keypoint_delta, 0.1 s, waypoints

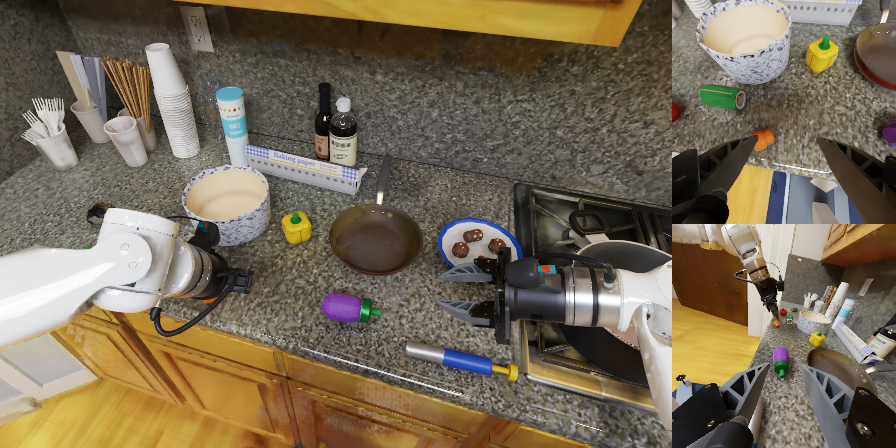R 165 504 343, -89 34 30, 26 -15 95, 36. L -204 584 413, 9 86 51, 98 1 -19, 73. Camera 668, 0 72 69, 100 0 0

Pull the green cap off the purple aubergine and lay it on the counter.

R500501500502498504499499495 L514487505524502469528500514
